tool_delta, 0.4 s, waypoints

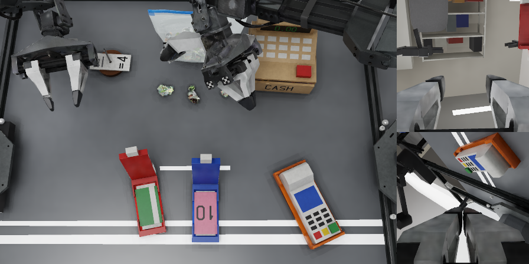R 86 662 247, 40 54 -74, 44 59 67, 0. L -259 695 262, 19 16 -97, 98 1 19, 39. Camera 826, -1 96 28, 100 1 0

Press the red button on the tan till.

R465536487468505455500 L500500500500500500501
